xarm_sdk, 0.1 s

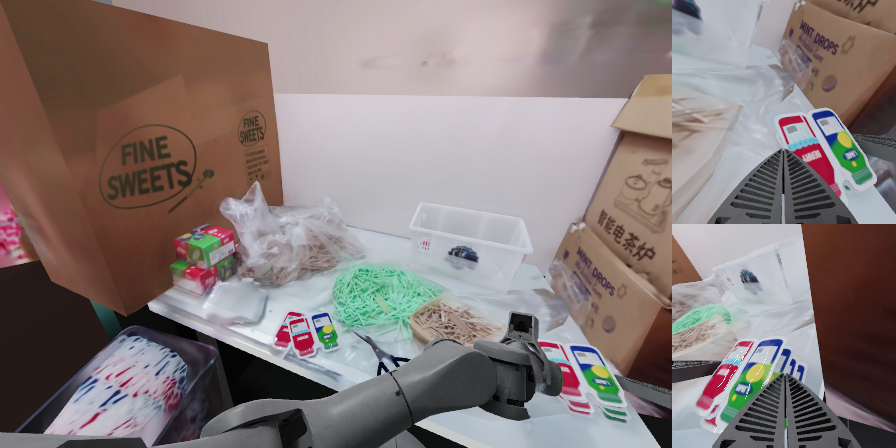R 136 -562 45, 80 30 -53, 16 -94 -30, 0. L 172 -420 46, 49 -66 -57, -59 -73 34, 0. Base. Camera -240 24 587, 90 2 -44, 2 -100 0
right.set_servo_cartesian([136.4, -561.9, 45.1, -150.4, -52.8, -14.8])
right.set_gripper_position(0)
left.set_servo_cartesian([172.4, -419.7, 45.9, 149.2, -48.4, -15.0])
left.set_gripper_position(0)
base.move(0.0, 0.0, 0.0)

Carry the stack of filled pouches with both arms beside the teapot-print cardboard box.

right.set_servo_cartesian([135.7, -567.3, 46.2, -150.0, -52.8, -15.3])
left.set_servo_cartesian([177.5, -412.5, 47.0, 149.5, -48.7, -15.1])
base.move(0.0, -0.1, 0.0)
